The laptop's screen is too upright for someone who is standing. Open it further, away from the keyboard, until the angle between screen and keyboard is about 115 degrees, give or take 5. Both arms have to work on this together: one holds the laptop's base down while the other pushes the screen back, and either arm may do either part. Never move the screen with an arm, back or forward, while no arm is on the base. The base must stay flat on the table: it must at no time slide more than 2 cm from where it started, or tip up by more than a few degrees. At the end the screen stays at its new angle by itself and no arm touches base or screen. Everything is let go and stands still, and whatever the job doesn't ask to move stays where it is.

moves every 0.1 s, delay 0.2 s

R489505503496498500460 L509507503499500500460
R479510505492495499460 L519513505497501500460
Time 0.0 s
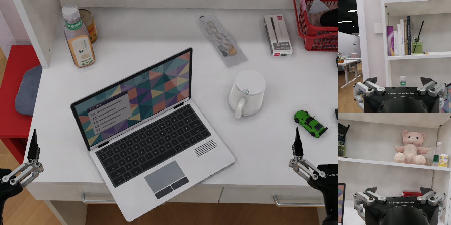C559 R573669348501492600599490498102e576675183 L428656340500501600600505500102e437674175

R470511507492494499460e532501512 L522515506496501499460e477497504
R468513508493495499460e535503516 L519512505497501499460e470495505
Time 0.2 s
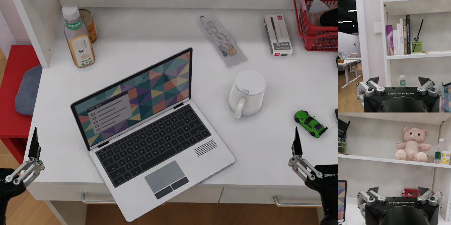C559 R570672348500497600599489500084e577675183 L430658341500502600600505500084e436674176

R468513507493494499460 L518511504498502499460
R470514507493494499460 L516512504498501499460
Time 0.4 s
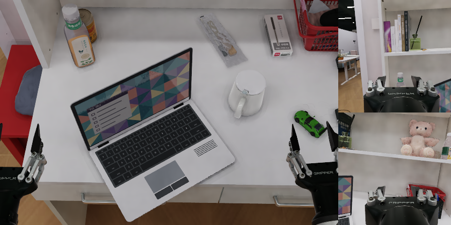C559 R565675350497503600599489504056e582676185 L434660342500504600600505500056e433674177

R470516508493495499465 L516512505497500500465e486503509
R473516507494495499478e513509519 L515511505497500499478e483502510
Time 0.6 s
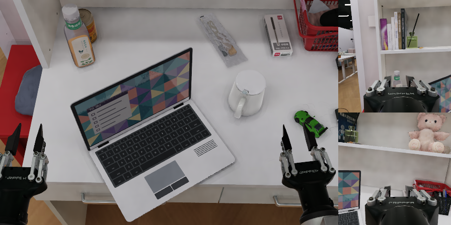C559 R559678351493509599599488508028e586677189 L437662343501505600600504499029e429673178

R475519506493495500493e515508520 L517511505498501499492
R473523507492495499500 L517513505497501499500
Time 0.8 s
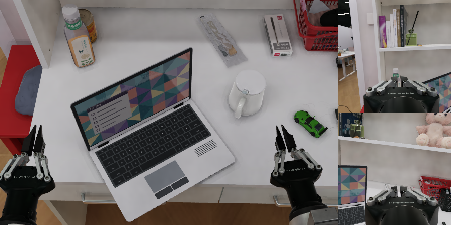C559 R553681352489514598598488512004e587679192 L440665344501507600600504499004e427674179

R476520507493496499500 L516512505497501500500
R477522506493495499500 L515511506498500500500e492506512
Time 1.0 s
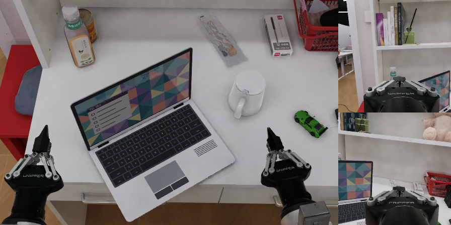C559 R550685353487518597598488515000e589680195 L442666345501508600600503499000e426675181

R476525506492495499500e505510521 L516513506497500499500e491507513
R479524506493496499500e506509521 L516512505497501499500
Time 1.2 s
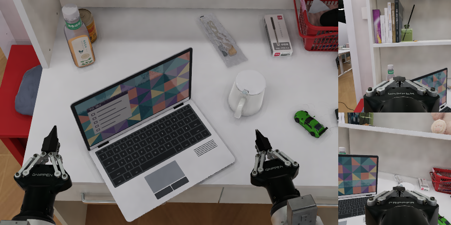C559 R545689354484524596597488519000e589683198 L446669346502511599600503498000e426677183

R479524506493495499500 L516511506498501500500
R479529505492495499500 L516512506497501500500
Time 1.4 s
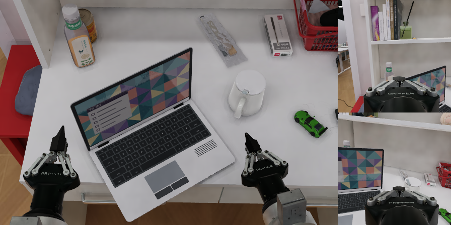C559 R539695355481530593597489524000e590685203 L449671347502513599600503498000e424678186

R482526505493495499500 L515512506
R483528504493495500500 L514511507498500500500e495507515
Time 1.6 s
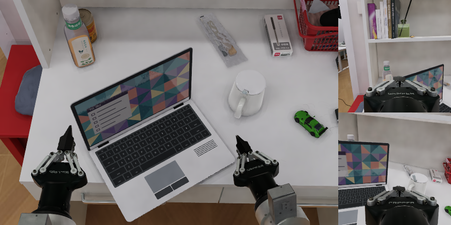C559 R535701356478535591596489528000e590687207 L452674348503514599600503497000e425680188

R484531505492495500500 L515513507497500500500e493508517
R486530504492496499500e507505522 L515512507
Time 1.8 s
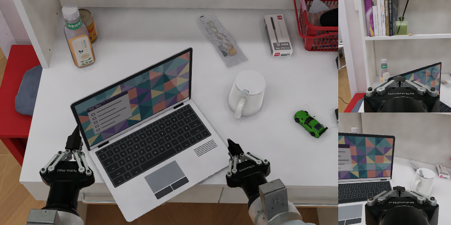C559 R531706357475540588594490532000e590688210 L455676350503516599600502497000e425682190

R488529504492496499500e509504523 L515512507498501499500
R488533503492495498500 L515513509497501499500
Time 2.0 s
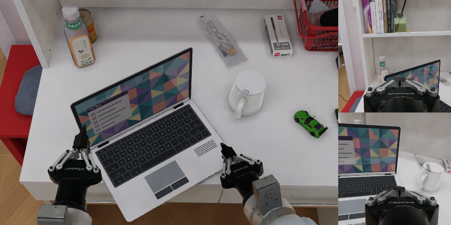C559 R528712358472545585593492535000e590690214 L458678351503517598600502497000e424684194

R490531503493496499500 L513511508497501500500e497508518
R493528502493496499500 L511510509498500500500e494507519
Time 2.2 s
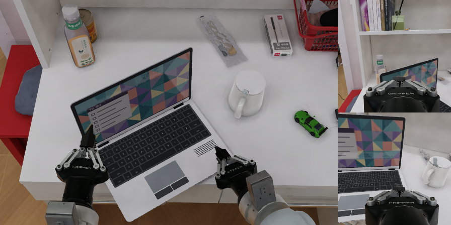C559 R526718358470550581592493538000e592691218 L461680353504519598600502496000e425685196

R496523502493496499500e511500519 L511510509498500500500
R498519502494496499500e514498519 L510510509498501500500
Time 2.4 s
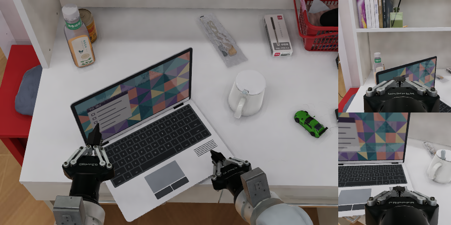C559 R524724359468554578591495541000e592691222 L463682354504521598600501496000e425687199

R499515502496497499500 L508508507498501500500e495504514
R499510500497498499500 L505506504e491501512
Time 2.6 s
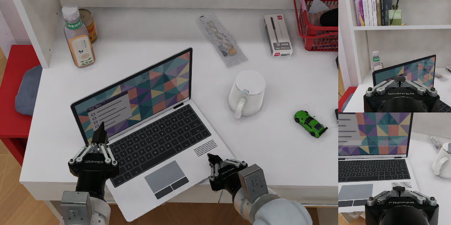C559 R523729359466558574590497544000e594691225 L465684356504522598600501496000e425688203

R499508500497498499500 L503504505499500500500
R499507501497498500500e512496513 L503504506498500499500
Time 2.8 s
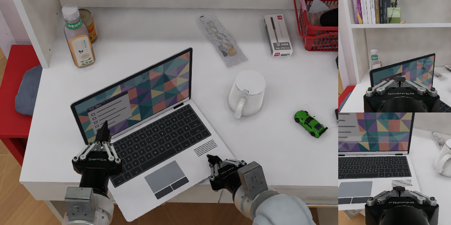C559 R523731359465560572589497546000e595691227 L467685357504523597600501495000e424689205

R500508501497498500500e516495515 L503504507
R501508501497498499500 L502504506498500500500e491501514
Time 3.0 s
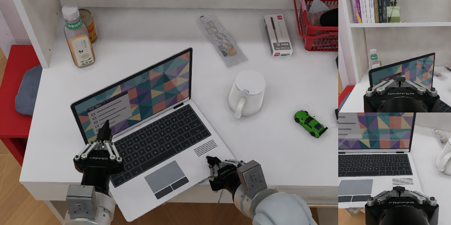C559 R522733359464562570588498547000e597691229 L467686358505524597600501495000e424689207

R501506500 L502504505e487500514
R501505501 L501501505
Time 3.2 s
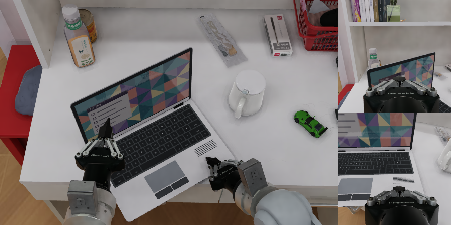C559 R522734359463563568588499548000e600690232 L467687360505525597600500495000e424690209

R500506500e510495508 L501503505
R500504500e510495508 L500503503
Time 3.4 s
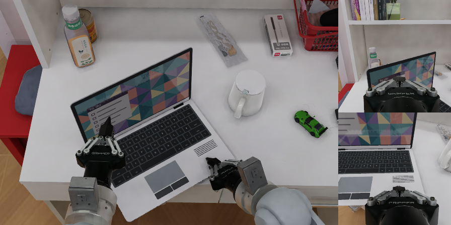C559 R522735359463564567587499549000e602689234 L468687361505526597600500495000e421690211

R501504499 L501502501e495499503
R501504499 L501500500e495499502
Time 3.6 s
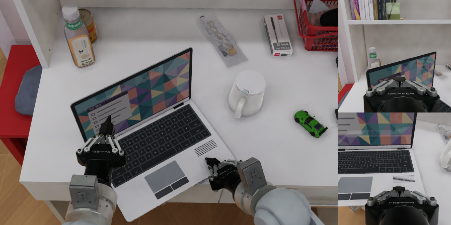C559 R522736359463564567588500548000e603689235 L468687361504526597600500495000e421690212

R501504499
R501504499
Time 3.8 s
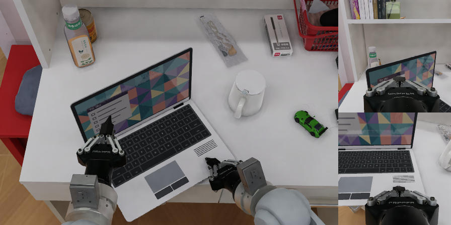C559 R522736359463564567587499549000e604688236 L468688362505526596600500495000e421690213

R501504499
R501504499
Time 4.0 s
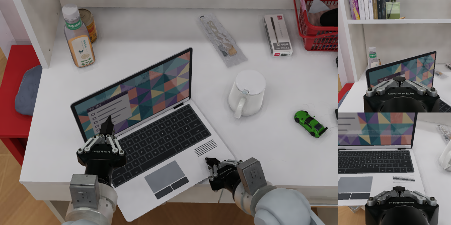C559 R522736359463564567587499549000e604688236 L468688362505526596600500495000e420690213

R501504499
R501504499
R501504499
R501504499
R501504499
R501504499
R501503499 L496501509
R501503499 L493501517
R501503499 L488502522
R501503499e513493511 L488503522e489500521
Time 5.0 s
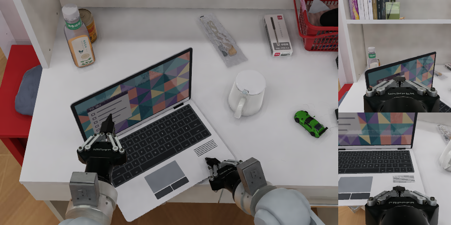C559 R522736359463564567587499549000e604688236 L467687364505526596600500495000e420691215

R501503499e517491514 L488503522e487498522
R501503499 L489502521
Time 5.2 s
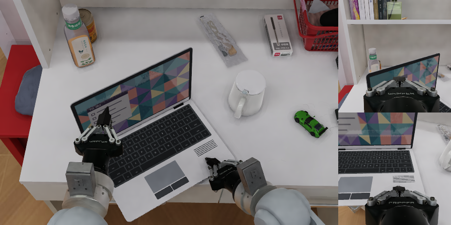C559 R522736359463564567587500548000e605688236 L466688368505526596600500495000e419691219

R501503499 L491503517
R501503499 L490502514
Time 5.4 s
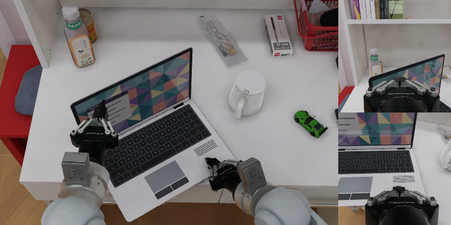C559 R522736359463564567587500549000e608686239 L463688372505526596600500495000e417691223

R501503499e513492512 L490503515e487496514
R501503499e516489515 L488503517e485494517
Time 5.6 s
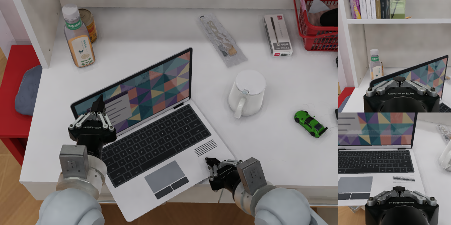C559 R522736359463564567587499549000e608686239 L462688375505526596600500495000e417691225

R501503499 L486503518
R501503499 L488504518
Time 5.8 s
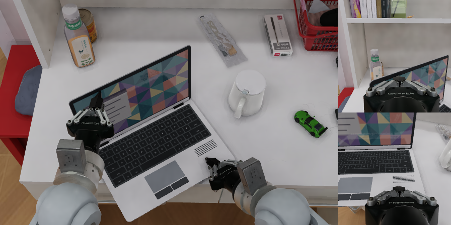C559 R522736359463564567588500548000e610684241 L461688378506526596600500494000e414690228

R501503499 L487505518
R501503499e512491512 L487506517e488494513
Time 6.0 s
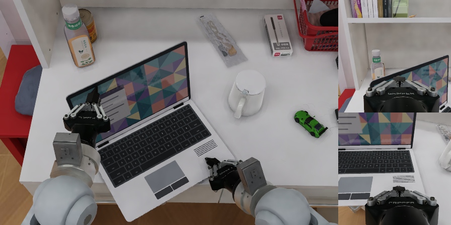C559 R522736359463564567587499549000e612683243 L459689381505526596600500494000e412690231

R501503499e514489515 L487506516e487493513
R502503499 L488507515
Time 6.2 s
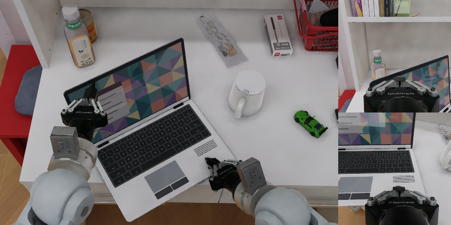C559 R522736359463564567587499549000e612683243 L457689384506526596600500494000e412690233

R502503499 L491507512
R502503499 L492506510
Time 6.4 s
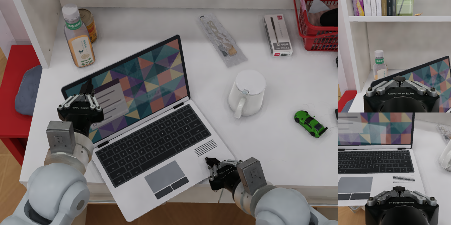C559 R522736359463564567587500549000e615681246 L455690388505526597600500495000e409688236

R501503499e510491512 L494505507
R501503499e512489515 L495503505e491494505
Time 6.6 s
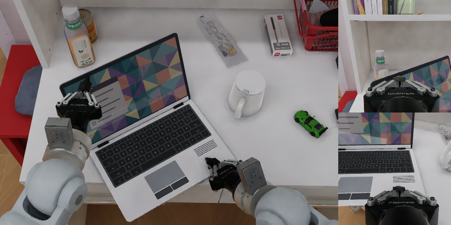C559 R522736359463564567587499549000e616680247 L453691390505526596600500495000e409688238

R501503499 L497500497501500500500e488493499
R501503499 L499497490503500500500
